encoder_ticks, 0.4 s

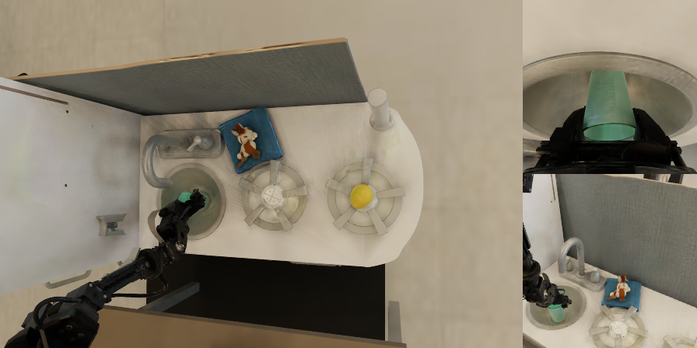R joints 28 51 32 -1 -27 0, 308 159 0, 50 27 -82, -49 87 -1, 47. Camera 353 -245 732, 2 31 -95, 2 -95 -31
2362,2625,2411,2040,1739,2052,47

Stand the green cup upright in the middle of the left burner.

2356,2563,2452,2037,1761,2055,30
